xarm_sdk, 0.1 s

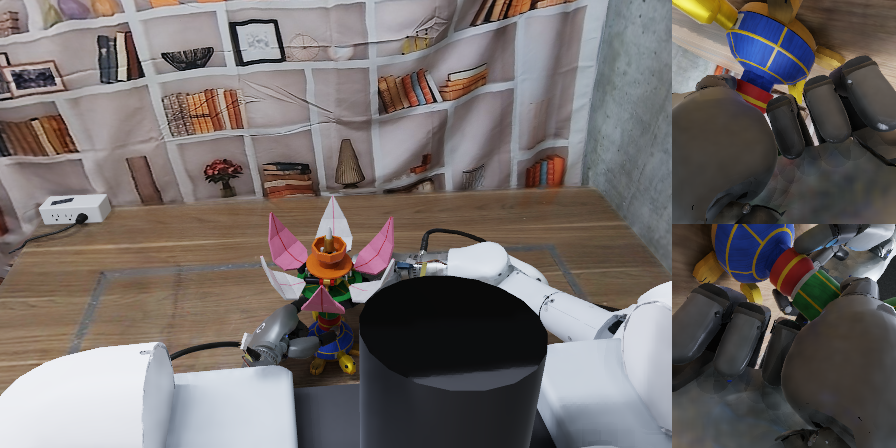R 503 7 117, -54 76 -36, -84 -46 28, 43, tips -36 -147 229, -33 -199 229, -7 -148 128, 12 -151 122, 32 -151 116. L 500 13 69, 33 -80 -50, 93 38 1, 39, tips -44 145 232, -45 195 233, -12 147 136, 10 150 133, 29 151 125. Camera -204 71 813, 80 -8 -59, -10 -99 0
right.set_servo_cartesian([503.1, 6.5, 116.9, 142.1, 63.0, -95.9])
right.set_gripper_position(382)
right.move_thumb(-35.6, -146.6, 228.6)
right.move_index(-32.5, -198.8, 229.3)
right.move_middle(-6.5, -147.8, 127.6)
right.move_ring(12.4, -150.9, 121.8)
right.move_little(31.7, -150.8, 115.8)
left.set_servo_cartesian([500.1, 13.1, 68.9, 179.1, 60.0, 111.3])
left.set_gripper_position(338)
left.move_thumb(-43.5, 145.4, 231.7)
left.move_index(-44.9, 194.9, 232.6)
left.move_middle(-12.4, 146.9, 136.0)
left.move_ring(10.1, 149.5, 132.6)
left.move_little(28.7, 151.4, 125.1)

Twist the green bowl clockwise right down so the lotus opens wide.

right.set_servo_cartesian([502.2, 6.4, 117.9, 143.1, 63.1, -100.1])
right.set_gripper_position(245)
right.move_thumb(-35.8, -146.2, 228.7)
right.move_index(-32.4, -198.5, 229.3)
left.set_servo_cartesian([500.1, 13.1, 68.9, 179.0, 60.0, 111.2])
left.set_gripper_position(0)
left.move_thumb(-43.3, 145.6, 231.4)
left.move_index(-45.0, 195.2, 232.7)
left.move_ring(10.2, 149.5, 132.7)
